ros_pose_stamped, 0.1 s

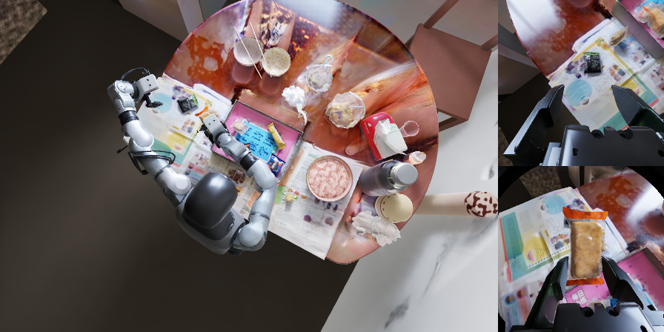R 261 211 98, 22 70 -68, 94 -34 -5, 46. L 239 432 154, 46 -29 -84, -57 -82 -3, 72. Camera 87 -80 1320, 10 7 -99, 56 -83 0
right_pose: {position: {x: 0.2610, y: 0.2112, z: 0.0976}, orientation: {x: -0.756, y: -0.517, z: -0.316, w: 0.247}}
right_gripper: {position: 0.0461}
left_pose: {position: {x: 0.2393, y: 0.4317, z: 0.1544}, orientation: {x: 0.915, y: -0.290, z: 0.273, w: 0.071}}
left_gripper: {position: 0.0716}

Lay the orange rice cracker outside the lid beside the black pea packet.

right_pose: {position: {x: 0.2455, y: 0.2245, z: 0.0997}, orientation: {x: -0.743, y: -0.545, z: -0.313, w: 0.229}}
right_gripper: {position: 0.0413}
left_pose: {position: {x: 0.2395, y: 0.4317, z: 0.1544}, orientation: {x: 0.915, y: -0.290, z: 0.273, w: 0.071}}
left_gripper: {position: 0.0720}
